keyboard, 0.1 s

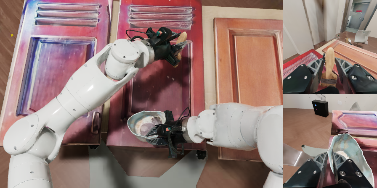R 32 875 116, -71 71 -6, -7 1 100, 8. L 129 767 422, 75 45 49, 57 -5 -82, 27. Camera 1001, 0 96 29, 100 0 0

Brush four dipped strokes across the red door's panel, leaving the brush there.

R> x4 L> a17 r10 s19 i1 e2 l1 x27
